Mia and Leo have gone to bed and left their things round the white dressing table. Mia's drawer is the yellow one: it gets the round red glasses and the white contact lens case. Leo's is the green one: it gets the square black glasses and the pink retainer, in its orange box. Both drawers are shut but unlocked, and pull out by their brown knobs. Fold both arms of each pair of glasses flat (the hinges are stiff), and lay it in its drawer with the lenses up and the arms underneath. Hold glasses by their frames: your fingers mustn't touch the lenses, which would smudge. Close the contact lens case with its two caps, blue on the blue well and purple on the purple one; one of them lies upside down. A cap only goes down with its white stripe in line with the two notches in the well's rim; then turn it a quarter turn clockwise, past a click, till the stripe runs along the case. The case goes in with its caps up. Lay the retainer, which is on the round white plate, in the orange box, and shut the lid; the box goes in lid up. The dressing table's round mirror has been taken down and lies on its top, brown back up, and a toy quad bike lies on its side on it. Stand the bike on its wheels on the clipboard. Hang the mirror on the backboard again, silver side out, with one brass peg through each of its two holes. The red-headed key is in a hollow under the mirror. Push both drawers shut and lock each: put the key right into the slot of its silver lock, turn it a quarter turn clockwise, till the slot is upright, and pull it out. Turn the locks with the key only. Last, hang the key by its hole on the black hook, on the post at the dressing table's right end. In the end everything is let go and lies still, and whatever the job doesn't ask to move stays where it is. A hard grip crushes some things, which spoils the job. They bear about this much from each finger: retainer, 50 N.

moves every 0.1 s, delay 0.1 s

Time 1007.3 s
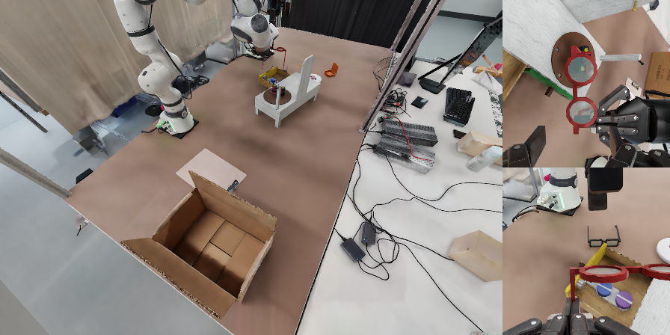C554 R518645554511570570599501484004e403548492 L528624567488571430488429430068e517548721

R499499499
R499499499
R498499499
R498499499
R499499499
R499499498 L498511490499499500500
R499499498 L497523479
R499500498 L497529473498499500500
R498500498 L497534468
R498501498 L498530468
R498501498 L499525468
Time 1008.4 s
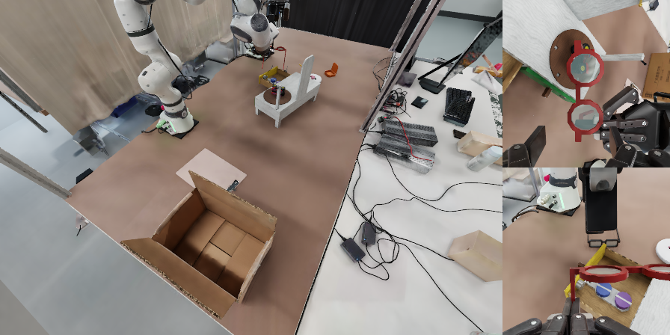C554 R518644554511570570599500484004e403548492 L526631563489569429490428431068e519547715

R498502499 L501515474
R498502499 L501508481
R498502499 L502503486
R498501499 L501501490
L501501492
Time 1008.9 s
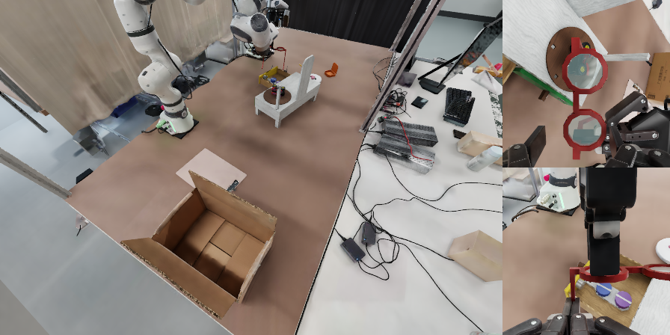C554 R518644554511571570599501484004e403548492 L526635558488570429490428431068e521547706

L501502493
L501503494500500500460
L501503495500500500460
L501502496500500500460
L500500498500500500460
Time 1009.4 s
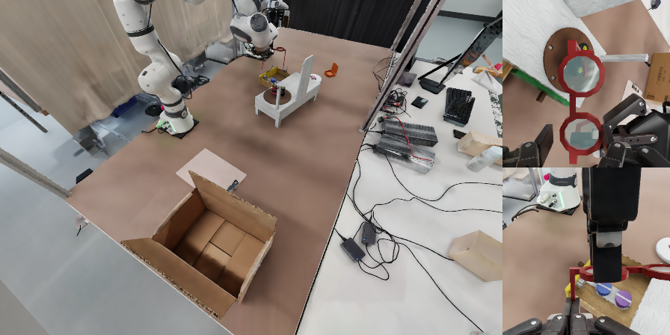C554 R517644554511571570599501483004e402548492 L526635556489569429489428432050e522547705

L500502501500500500460
R501499501 L500501502500500500460
R501499502 L500501502500500500460
R501499502 L500501502
R501499501 L500501502
